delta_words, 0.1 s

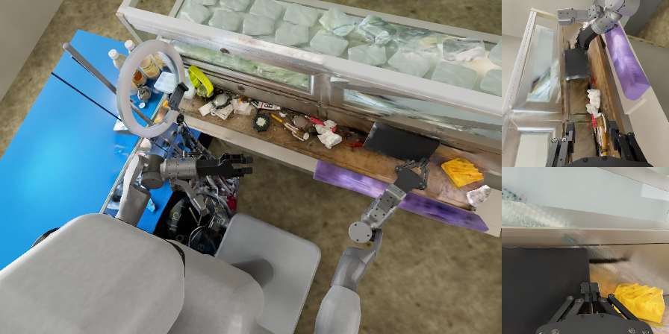R 321 824 222, 67 -22 71, 69 -15 -70, 3. L -145 762 216, 98 21 7, -18 93 -32, 43. Camera 940, -17 95 26, 98 18 0

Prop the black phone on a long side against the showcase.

R right 0 tipaway 0 close 3 L right 0 tipaway 0 open 1
